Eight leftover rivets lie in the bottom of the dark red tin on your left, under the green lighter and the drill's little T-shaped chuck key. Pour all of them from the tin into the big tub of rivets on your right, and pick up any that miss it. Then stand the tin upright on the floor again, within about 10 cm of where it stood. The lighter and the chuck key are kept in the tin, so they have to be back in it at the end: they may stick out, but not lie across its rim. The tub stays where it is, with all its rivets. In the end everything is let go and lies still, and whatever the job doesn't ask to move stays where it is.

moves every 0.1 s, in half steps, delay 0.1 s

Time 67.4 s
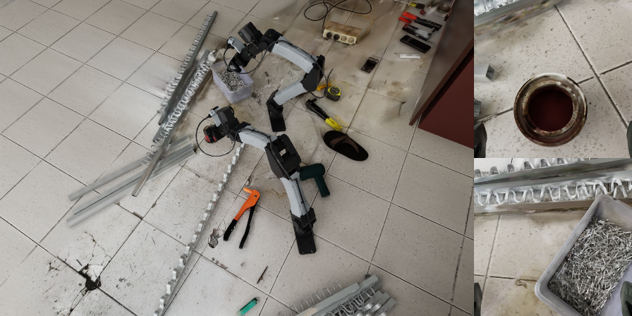C558 R497760543439575526541503591097 L477799477452565559578500562098

R546462548493518485500 L497504508
R534476525495510489500 L497506506
R532480519493508491500 L500510502
R531480517493508491500 L502510498
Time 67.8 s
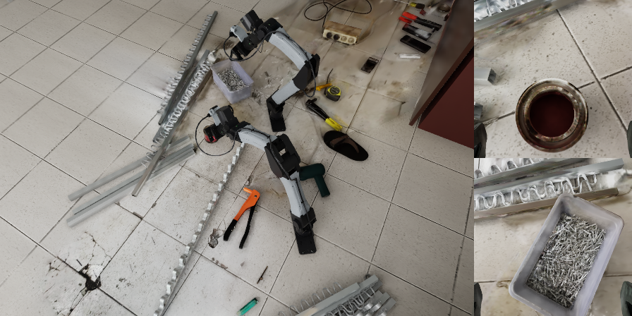C558 R502756553447579531552501585097 L476799478452564559577500563098

R530470527495510493500 L502506498
R521480514495506493500 L502504498
R520488506495504493500 L502504498
R520488502494504495500
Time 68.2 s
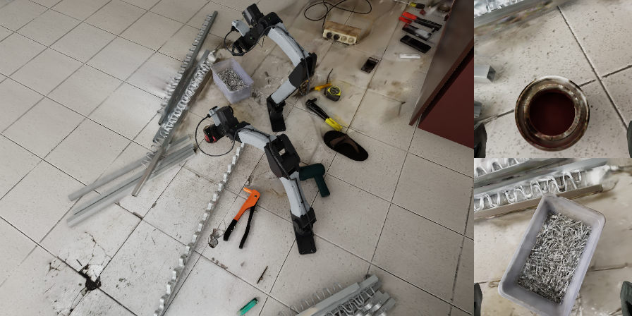C558 R504752559451580534557500582097 L476799478452565559577500564098

R520484506494506495500
R518484506496506498500
R516486503494504495500
R516490503494504495500
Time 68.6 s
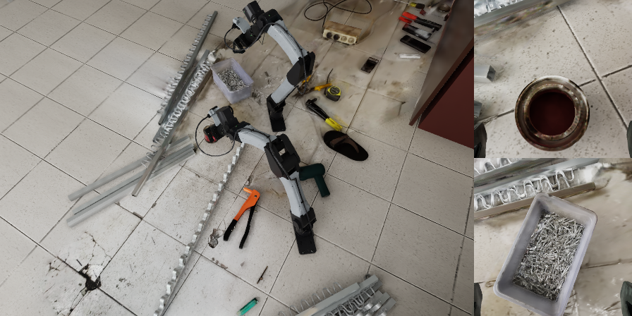C558 R506751561453581536560500580097 L476799478452565559577500564098

R516488503496504496500
R516490503496504498500
R514490497
R511492495
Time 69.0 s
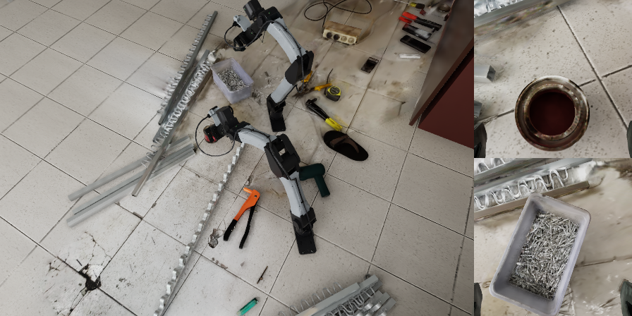C558 R507749563455581537562499578097 L476799478452565559577500564098

R507494491
R507496491
R507496491
R507494491
R505496492
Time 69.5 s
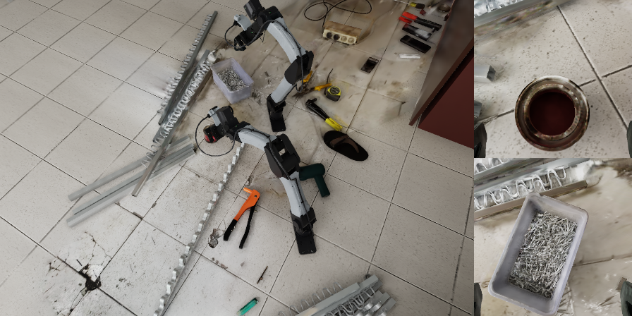C558 R508749563455582537562499578097 L476799478452565559577500564098

R503498494
R502502496
hold
hold
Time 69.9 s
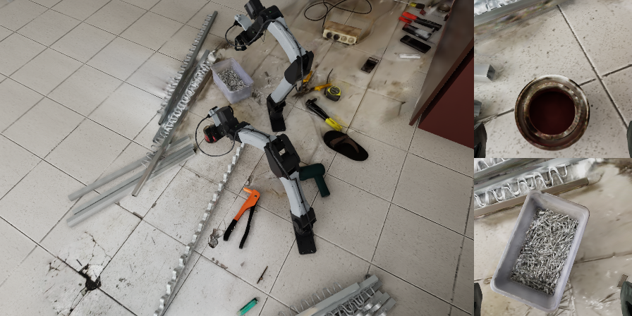C558 R508749563455582535562500578097 L476800478452565559577500564098

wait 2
L493520507
L485540513
L478560520
L476562524
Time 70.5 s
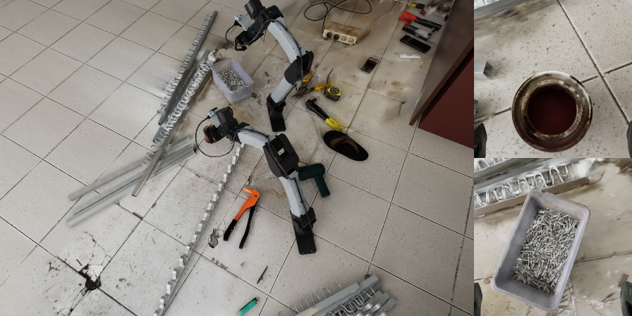C558 R508749562455582535562500578097 L476804478453567558577500564098

L480532524504502504500
L477506526507502507500
L475488530511502509500
L473488532513502511500
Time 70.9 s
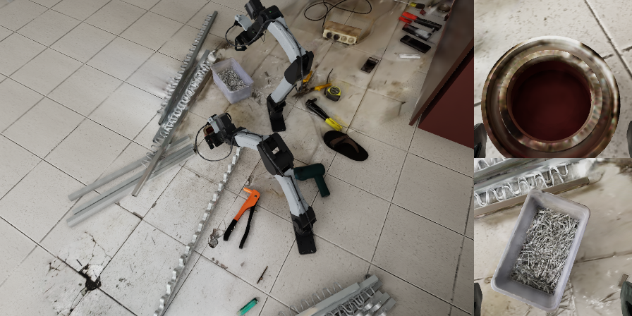C558 R508749562455582535562500578097 L475816479455570555577500564098

L475494528511500509500
L480492524507500507500
L480488522507500507500
L480484524509502507500
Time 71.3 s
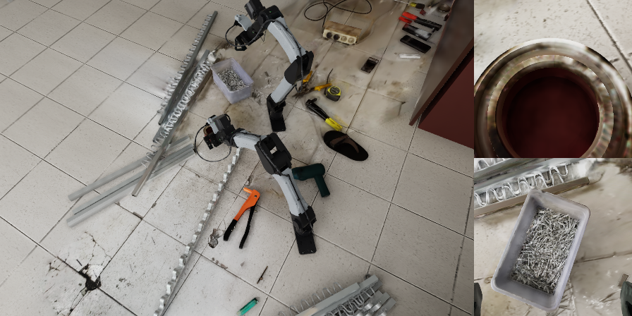C558 R508749562455582535562500578097 L473819481454569556577500564098

L480486522509502507500
L480492522507502507500
L480492520507500507500
L482484518507500507500
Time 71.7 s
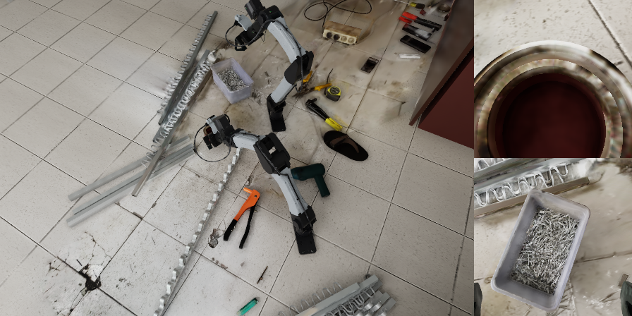C558 R508749562455582535562500578097 L472821482454569556577500564098

L482476518507500507500
L484472519507502507500
L484474517507502507500
L487478515507502507500
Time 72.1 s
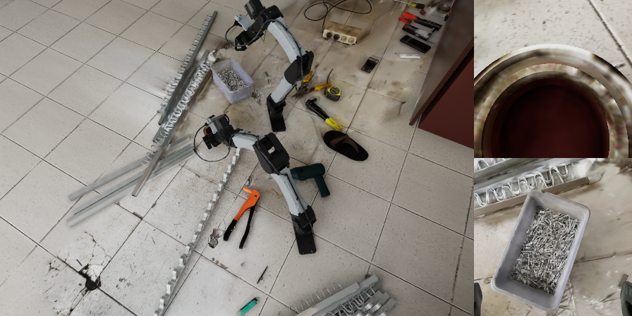C558 R508749562455582535562500578097 L472821483454568556577500564098

L489480513505500507500
L489482511506500505500
L491486509504500504500
L495492506
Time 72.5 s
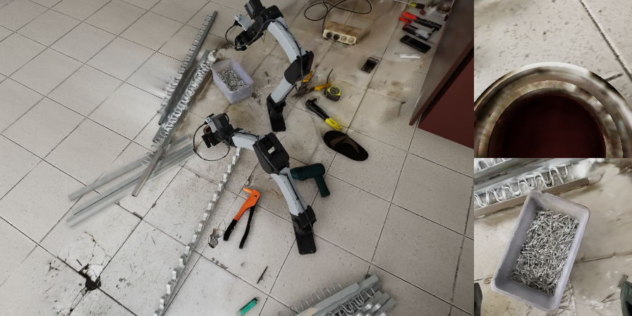C558 R508749563455582535562500578097 L471819484453566558577500564098

hold
hold
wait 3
L500502498500500500495
L500500498500500500495
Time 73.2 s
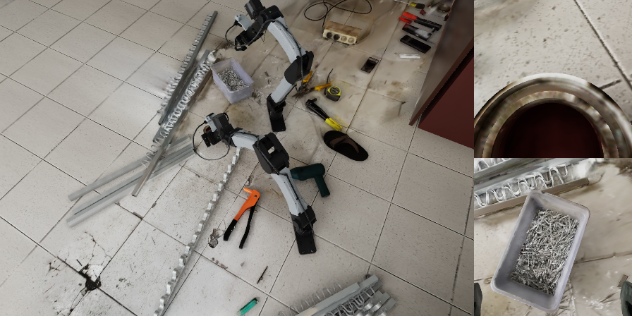C558 R508749563455582535562500578097 L470819485452566558577500564097

L500500498500500500490
L500502498500500500490
L500502498500500500490
L500502498500500500490
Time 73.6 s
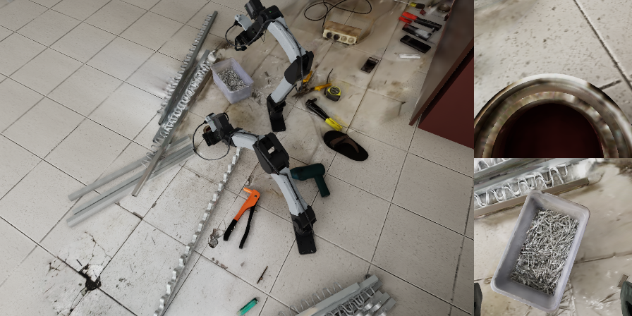C558 R508749563455582535562500578097 L470819485452565558577500563085

L500502498500500498490
L502504498500500498490
L502504498500500498490
L504504498498500500490
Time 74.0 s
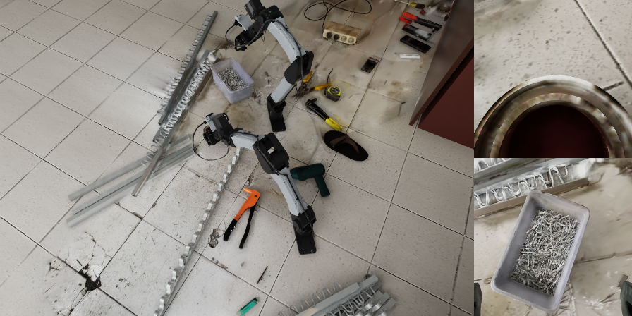C558 R508749563455582535562500578097 L470818484451565558577500564074

L504504498498500500495
L504504498498500500495
L505476492500500498495
L505448484500498498505
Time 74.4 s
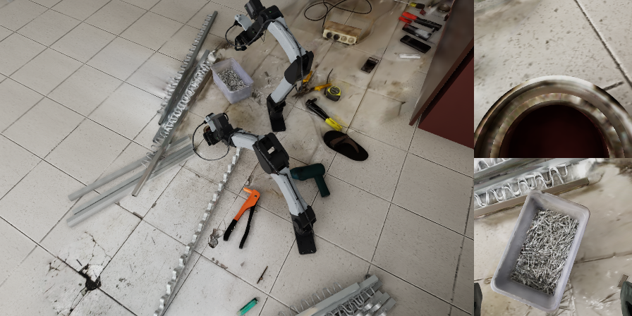C558 R508749563455582535562500578097 L470818484451565558577500564074

L506422476500496498500
L505396468
L502372462502492502500
L498360458506492505500
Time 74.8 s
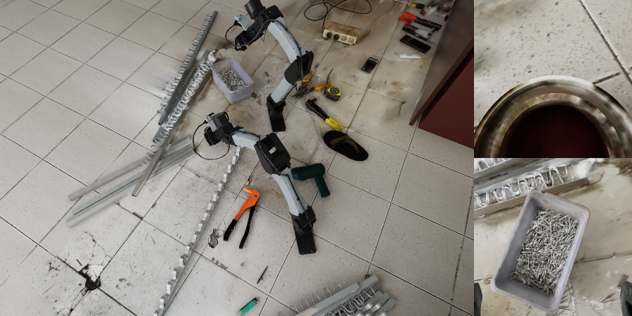C558 R508749563455582535562500578097 L471815482453568556577500564074

L499364442508488505500
L501378426506484505500
L504406410504478502500
L503426404504474502500
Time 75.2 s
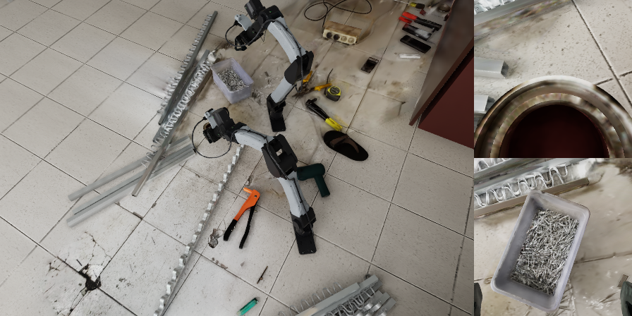C558 R508749563455582535562500578097 L472800474450567555574500567074

L503440406504474502500
L503450406506474505500
L501450406508474505500
L498450409507474507500
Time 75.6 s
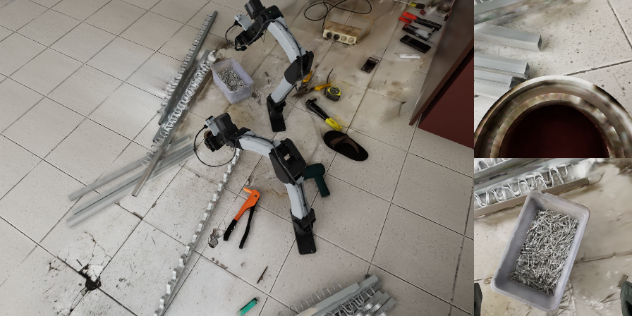C558 R508749563455582535562500578097 L474798456446570546566501575074

L494444413511474511500
L492442415511474513500
L494444415511474513500
L492444415511474513500
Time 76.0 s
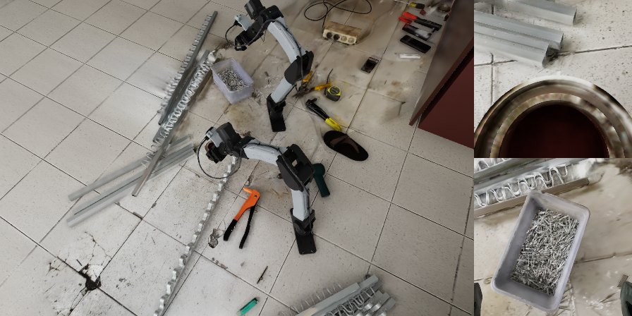C558 R508749563455582535562500578097 L475798442441571539557502582074

L494446413511474513500
L494450415511474511500
L496452413511474511500
L494454413511474511500
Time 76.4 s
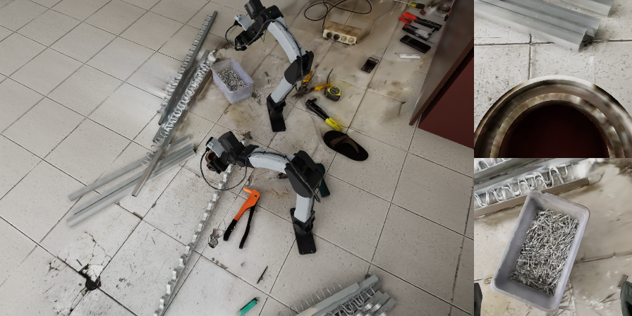C558 R508749563455582535562500578097 L476796430437570534549502587074

L498456413509476511500
L496456413507476511500
L498458411507476513500
L500462414507476511500
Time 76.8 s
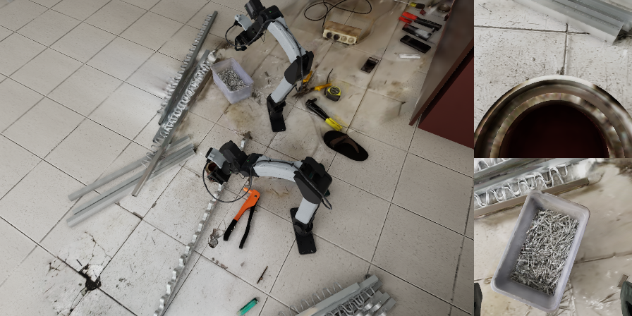C558 R508749563455582535562500578097 L477795415433569527539501592074

L502466410505476511500
L500466410505476511500
L502468412505478509500
L504470410505478509500
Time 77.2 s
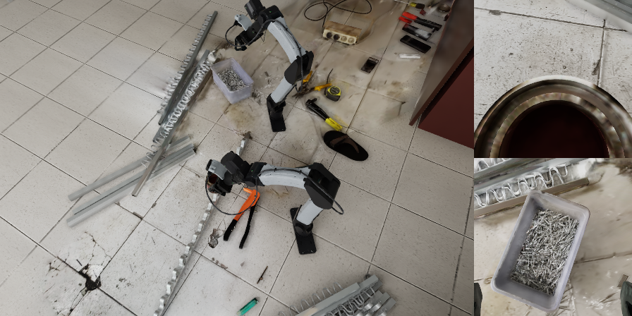C558 R508749563455582535562500578097 L477794401430568519527501596074

L506472412503480508500
L510476417503482506500
L510476417501482506500
L512478417502484504500
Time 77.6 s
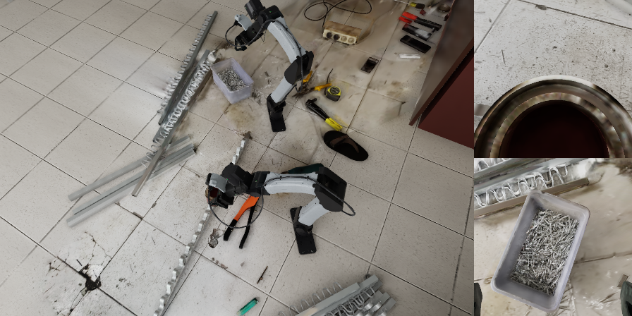C558 R508749563455582535562500578097 L478793384426567509512501599074

L512480419502484504500
L512482419502484504500
L514482419502486504500
L513482421500486504500
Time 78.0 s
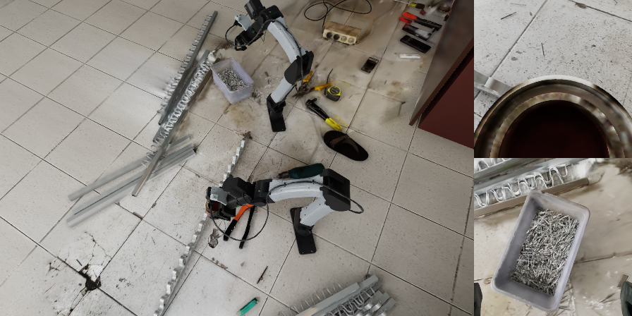C558 R508749563455582535562500578097 L478793371426567501502500600074

L513482421500486504500
L513482423499486506500
L513482423500488504500
L511482421499488506500
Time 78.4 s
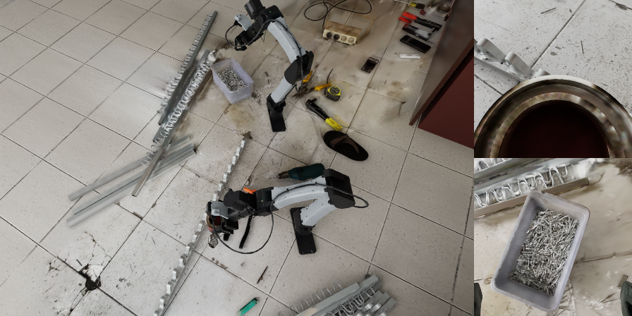C558 R508749563455582535562500578097 L480793356426567493491501600074

L509478423499488506500
L507478424499488506500
L507478424499488506500
L503478422499488506500
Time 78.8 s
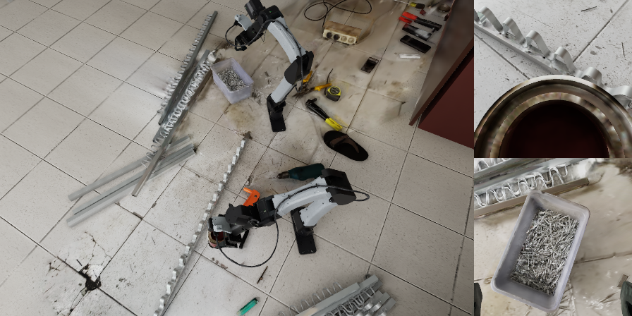C558 R508749563455582535562500578097 L482793342428567485480501598074

L501478424499488506500
L495474421499488508500
L492468419497486512500
L490464419495486514500
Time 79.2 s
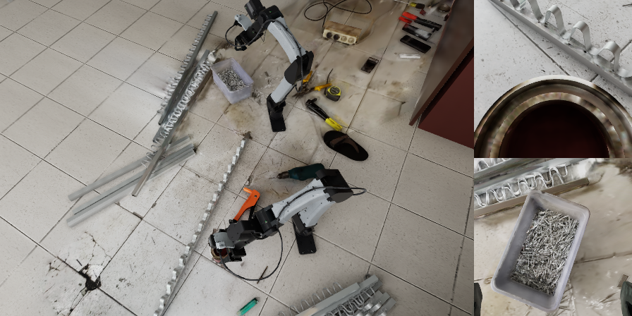C558 R508749563455582535562500578097 L486796326432570478468500595074

L487476420495486514500
L485486420495486514500
L482490430493488513500
L482502438493492515500
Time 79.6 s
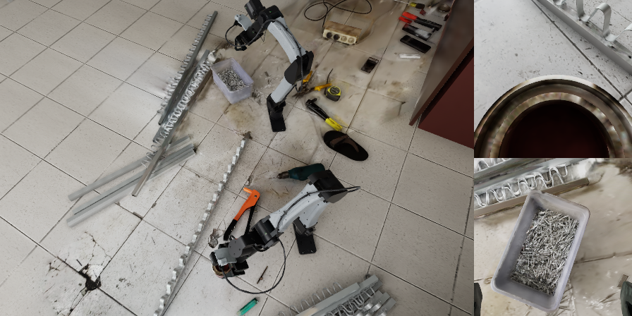C558 R508749563455582535562500578097 L487800316435571472460499592074

L481512446491496515500
L484530454493498515500
L487540467493500511500
L486526479493502511500
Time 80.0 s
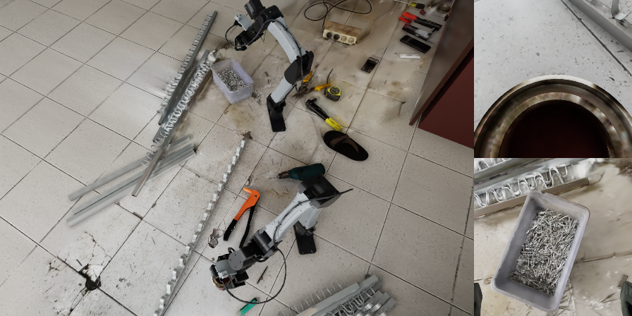C558 R508749563455582535562500578097 L487808308436570468455500589074

L480510482491502513500
L480500482491502515500
L482502482493502515500
L487504485495502512500
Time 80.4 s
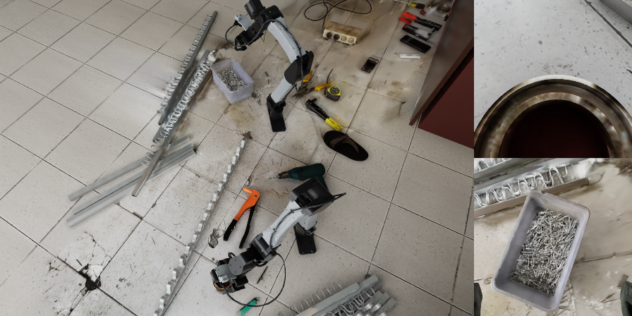C558 R508749563455582535562500578097 L487815306436569468455500589074

L487498487495500512500
L485490489493502511500
L487490491493502509500
L487492493495502510500
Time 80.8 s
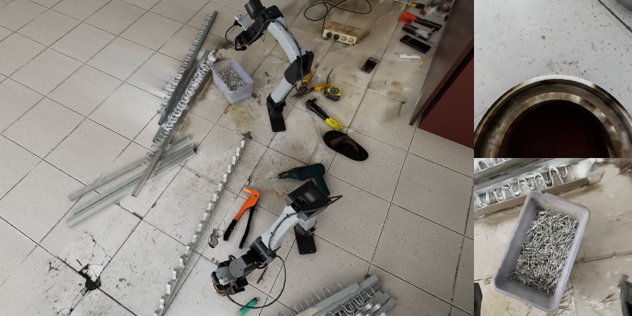C558 R508749563455582535562500578097 L487818305435568467455500589074

L490498495495502508500
L492502495497502506500
L494502497
hold
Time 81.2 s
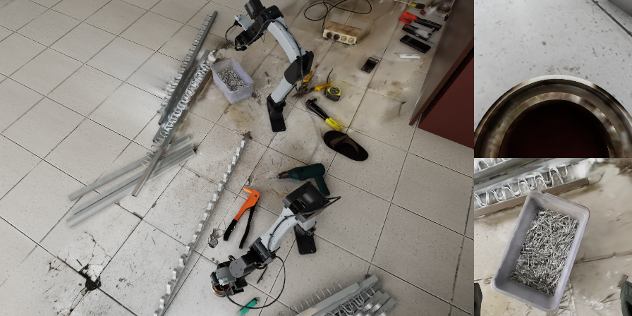C558 R508749563455582535562500578097 L485818304433566466455500589074

hold
hold
hold
L500500502500500502526
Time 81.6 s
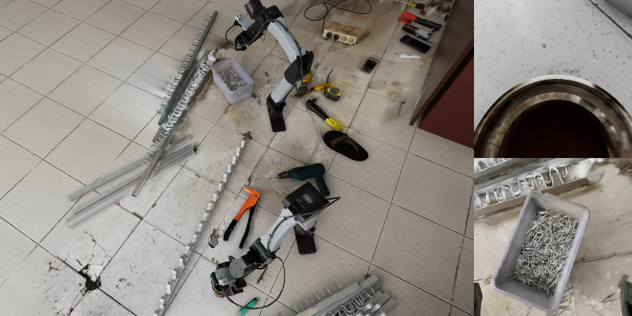C558 R508749563455582535562500578097 L485818304433565466455500589074

L500502502500500500526
L500500500500500500516
L498496500
L498494500
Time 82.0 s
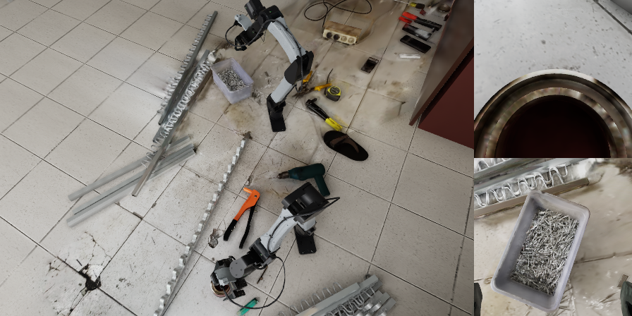C558 R508749563455582535562500578097 L486819304433566466455500589098

L498494500
L498468500505500488500
L500442500512500477500
L500414498517500467500
L508402501518500461500
L534434505525498450500
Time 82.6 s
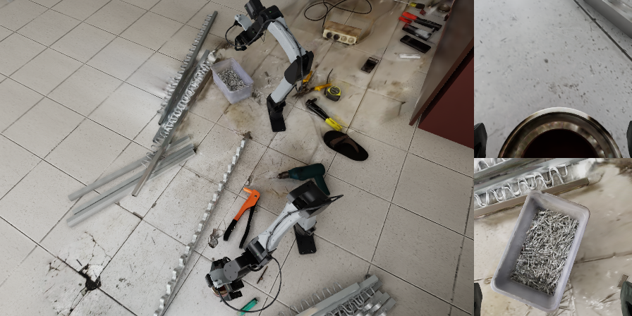C558 R508749563455582535562500578097 L482809302437571469455499589098

L556468507532496439500
L570500505536492435495
L579522497538488433495
L591538491538486435490
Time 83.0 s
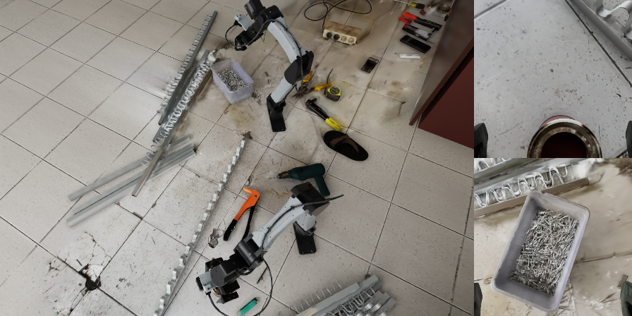C558 R508749563455582535562500578097 L482797299451584476455499589095

L594536485536484437490
L590534480534486441490
L586534478534486443490
L584536480529488450490
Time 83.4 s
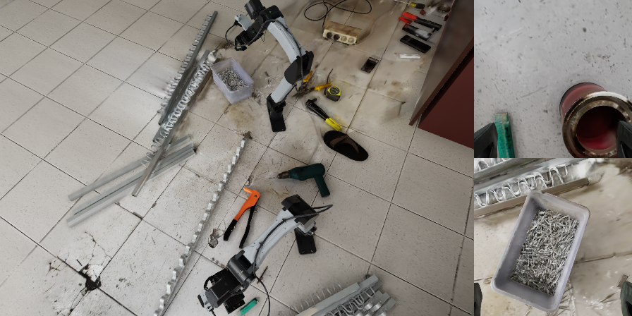C558 R508749563455582535562500578097 L491802291478597489446497584079

L580536485524492460490
L573530493519496468490
L552516501512498477490
L538510500510500483490
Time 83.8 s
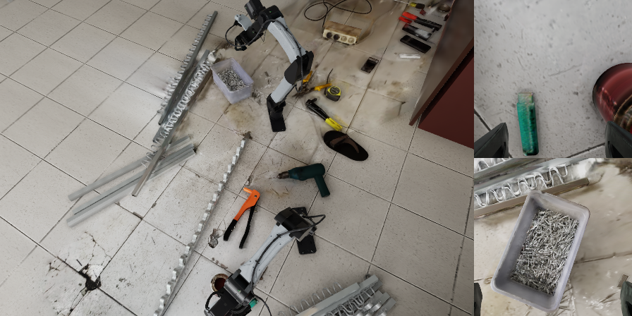C558 R508749563455582535562500578097 L499808287490599496442497582066

L532510499507500485490
L533512495507500487490
L533514495507498487490
L530512497507498487490
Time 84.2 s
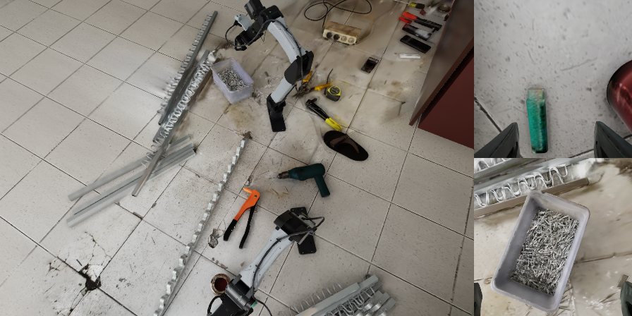C558 R508749563455582535562500578097 L502810286493600498442498582051

L528510499507500487490
L526510498507500487492
L526508498505500488500
L524504502505498488500
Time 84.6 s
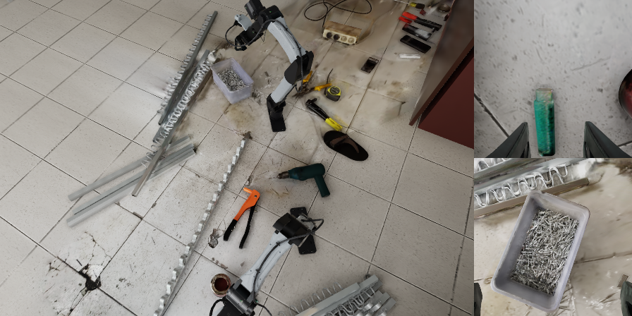C558 R508749563455582535562500578097 L503812284495600499442498581039

L522502504505498488500
L520502506505500490500
L519500508505500490500
L519500508505500490500
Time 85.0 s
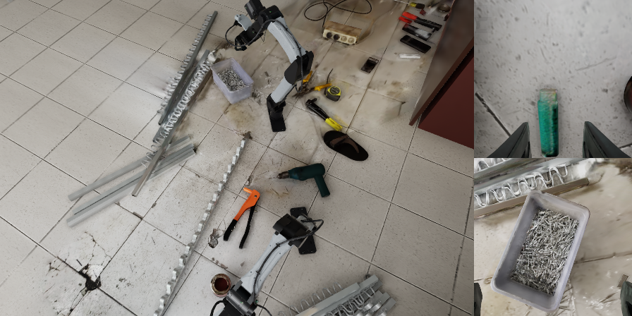C558 R508749563455582535562500578097 L504812284495600499442498581038

L519500508505498490500
L517500508505498490500
L512500505503498494500
L506500503
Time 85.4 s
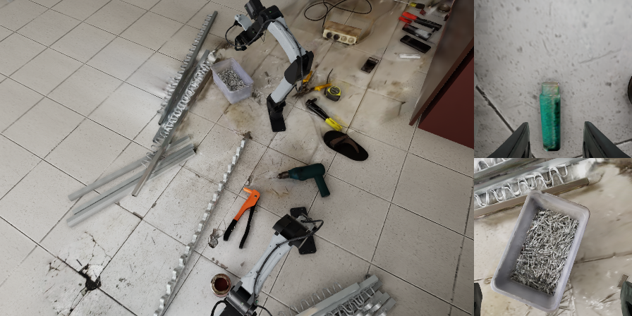C558 R508749563455582535562500578097 L506812284499600501442499581038

L504500502
hold
hold
hold
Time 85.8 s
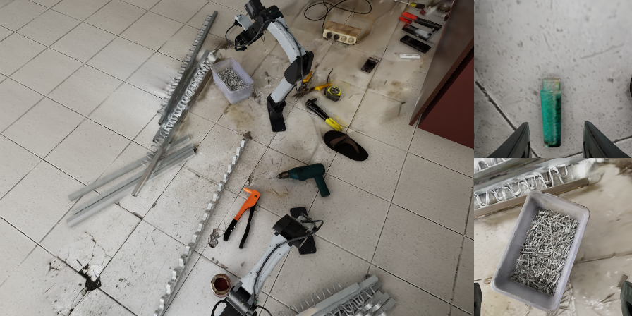C558 R508749563455582535562500578097 L506812284500600501442499581038

L502520498
L504534496
L504538496
L501540494
L497538494500500502500
L496540496
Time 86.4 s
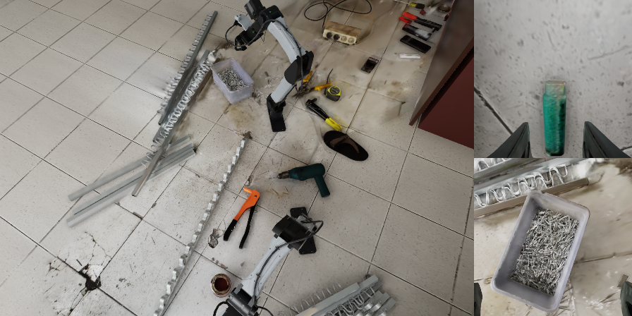C558 R508749563455582535562500578097 L507816284500600501441499581038

L498538498
L498530498
L496526498
L496526498
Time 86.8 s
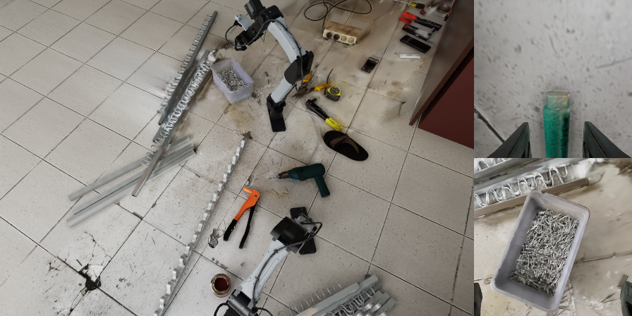C558 R508749563455582535562500578097 L507820284500600502441499580038

L498530500
L498530500
L498524500
L498518500
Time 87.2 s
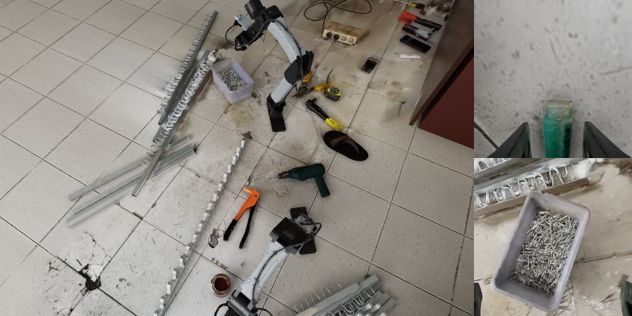C558 R508749563455582535562500578097 L507823284500600501441499580038

L498514500
L500512502
L500512502
L500512502
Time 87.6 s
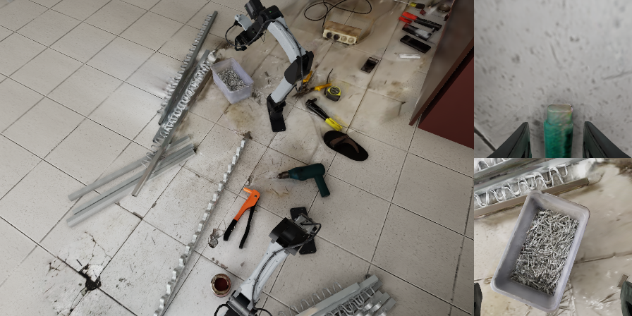C558 R508749563455582535562500578097 L507823283500600501441499580038

L500510502
L500506500
hold
hold
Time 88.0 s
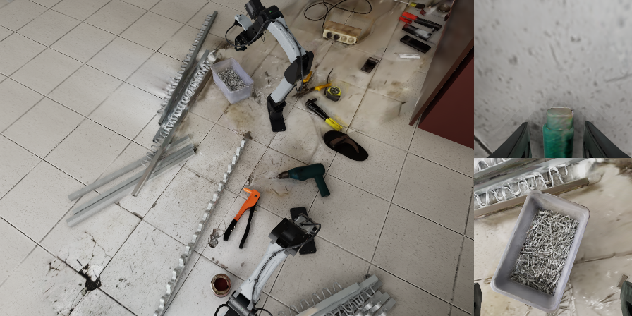C558 R508749563455582535562500578097 L507824283500600501440499580038

hold
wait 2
L500500502500500498495
L500500502500500498495
L500500502500500500490
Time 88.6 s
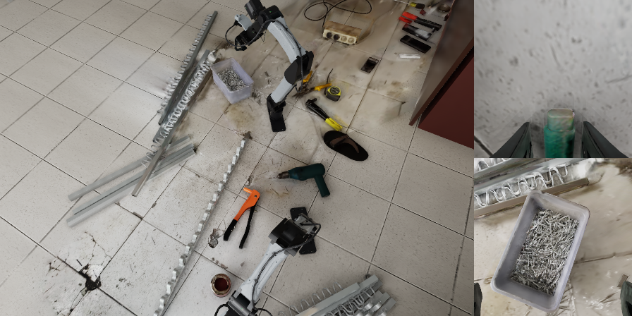C558 R508749563455582535562500578097 L507825283500600501441499581035

L500498502500500500490
L500498502500498500490
L498498500500500500490
L498498500500500500490
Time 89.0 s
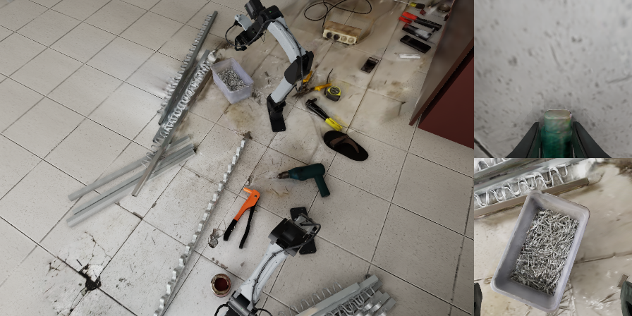C558 R508749563455582535562500578097 L507825284500600501441499581022

L498496500500500500490
L498498500500500500495
L498498500500500500495
L498468500495500506495
